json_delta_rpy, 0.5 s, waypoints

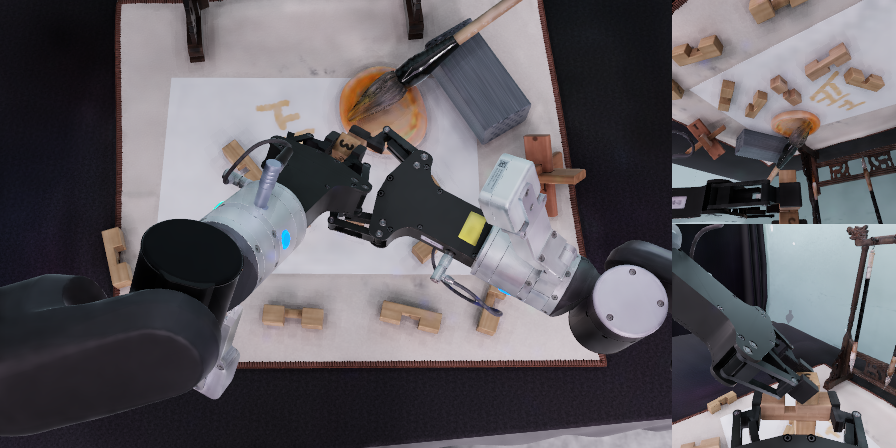R 412 -7 183, 53 85 0, 85 -53 -1, 61. L 416 -3 214, 63 -38 -68, 52 85 1, 17. Camera 143 -5 860, 31 1 -95, -3 -100 -2

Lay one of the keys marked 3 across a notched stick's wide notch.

{"right": {"position": {"x": -0.1, "y": 0.2, "z": -0.1}, "rotation": {"roll": 0.0, "pitch": 0.0, "yaw": 0.1}, "grip": 0.27}, "left": {"position": {"x": -0.8, "y": -1.1, "z": -0.4}, "rotation": {"roll": -0.2, "pitch": 0.2, "yaw": -0.2}, "grip": 0.45}}
